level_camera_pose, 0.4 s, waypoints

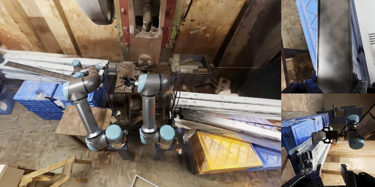R -197 1005 855, -88 19 42, -16 -98 10, 47. L -628 1169 949, -7 100 2, 30 0 95, 74. Camera 1208, -1 82 57, 100 1 0
R451751464412519542484402510047 L343792487493600502530500595074

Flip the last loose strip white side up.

R410759464408514535487401506047 L342773485499600500530500595033
